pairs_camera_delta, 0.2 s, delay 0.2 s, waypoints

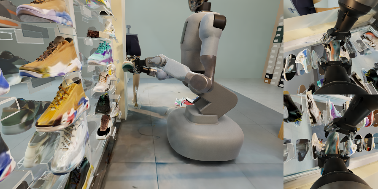R -113 -248 1272, -96 -25 -10, 27 -93 -23, 80. L -119 -246 1216, -87 -3 49, -4 100 -1, 88. Camera 831, 0 -95 -30

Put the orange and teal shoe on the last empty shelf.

R: position x=+0 y=+1 z=+1 grip=-41 | L: position x=-1 y=+2 z=+0 rotation rx=+0.1 ry=-0.1 rz=-0.1 grip=-4
